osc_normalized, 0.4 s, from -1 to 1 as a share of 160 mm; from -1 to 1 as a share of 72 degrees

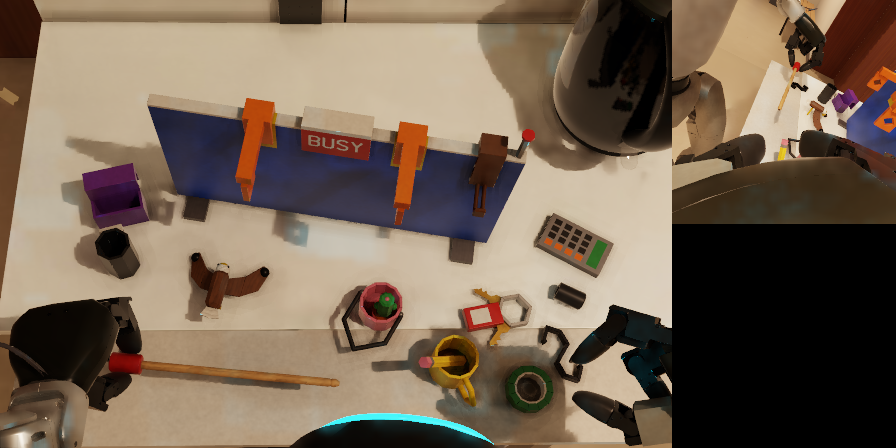R 200 -170 187, -7 94 -32, 87 21 44, 24, tips -30 68 126, -26 99 122, -56 44 54. L 199 231 75, 5 -24 -97, 100 2 5, 17, tips 6 74 129, 2 97 132, 43 41 59. Camera 16 30 871, 40 2 -92, 10 -100 2

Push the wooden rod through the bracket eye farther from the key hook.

[0.000, 0.000, 0.000, 0.000, 0.000, 0.000, 0.37, 0.000, 0.000, 0.000, 0.000, 0.000, 0.000, 0.000, 0.000, 0.000, 0.001, -0.003, -0.003, 0.000, 0.000, 0.000, 0.89, 0.000, 0.000, 0.000, 0.000, 0.000, 0.000, 0.000, 0.000, 0.000]
